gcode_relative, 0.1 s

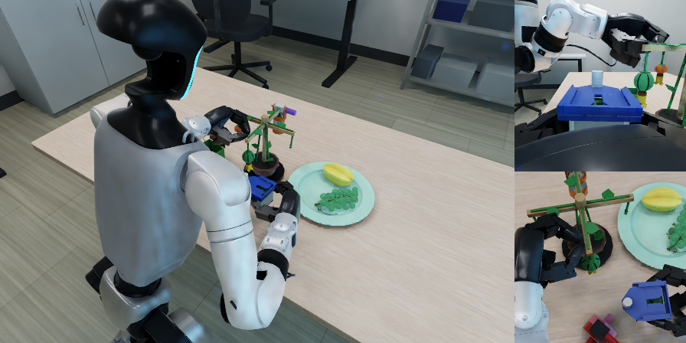R 191 -58 118, -4 100 3, 100 3 2, 47, tips -36 55 134, -38 110 127, -59 42 53. L 273 60 180, 35 -87 -34, 94 33 11, 0, tips 22 82 114, 22 89 117, 54 44 49. Camera -220 -413 694, 55 48 -68, 66 -75 0

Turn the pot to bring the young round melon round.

T1 G91 G1 X0.0 Y0.0 Z0.0 A0.0 B0.0 C0.0 S0.0
T2 G91 G1 X-0.4 Y-1.3 Z0.0 A-0.2 B0.1 C0.1 S0.0
